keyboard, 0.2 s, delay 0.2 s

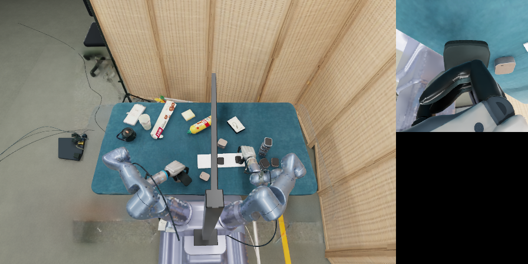R 257 1225 562, -57 82 0, -1 0 100, 68, tips -26 88 120, -39 144 132, -35 80 77, -48 80 63, -63 77 56. L -101 1186 416, 44 81 -39, 66 0 75, 46, tips 13 96 110, 33 137 133, 34 76 83, 44 79 65, 61 78 58. Camera 1266, -1 85 53, 100 1 0

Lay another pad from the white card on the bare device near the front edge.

R> x2 L> x17
